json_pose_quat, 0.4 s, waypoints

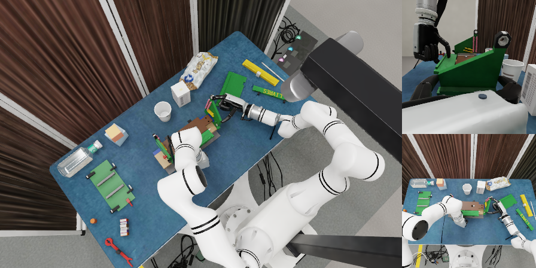R 471 -150 112, 8 100 4, 100 -8 1, 94, tips -7 46 130, -8 156 136, -15 88 81, -33 87 76, -52 92 73. L 416 44 93, 80 -20 -57, -57 5 -82, 7, tips -7 85 133, -5 117 141, 6 89 89, 23 90 84, 42 97 82. Camera 139 207 1201, 26 -21 -94, -64 -77 0
{"right": {"position": [0.471, -0.150, 0.112], "rotation": [0.484, -0.507, -0.474, -0.534], "gripper": 0.094, "thumb": [-0.007, 0.046, 0.130], "index": [-0.008, 0.156, 0.136], "middle": [-0.015, 0.088, 0.081], "ring": [-0.033, 0.087, 0.076], "little": [-0.052, 0.092, 0.073]}, "left": {"position": [0.416, 0.044, 0.093], "rotation": [0.268, -0.575, 0.675, -0.377], "gripper": 0.007, "thumb": [-0.007, 0.085, 0.133], "index": [-0.005, 0.117, 0.141], "middle": [0.006, 0.089, 0.089], "ring": [0.023, 0.090, 0.084], "little": [0.042, 0.097, 0.082]}}

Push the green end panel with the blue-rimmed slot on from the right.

{"right": {"rotation": [0.483, -0.507, -0.474, -0.534], "gripper": 0.049, "thumb": [-0.008, 0.046, 0.130]}, "left": {"position": [0.416, 0.044, 0.091], "rotation": [0.275, -0.568, 0.680, -0.373], "gripper": 0.000, "thumb": [-0.007, 0.084, 0.133], "index": [-0.005, 0.116, 0.141]}}
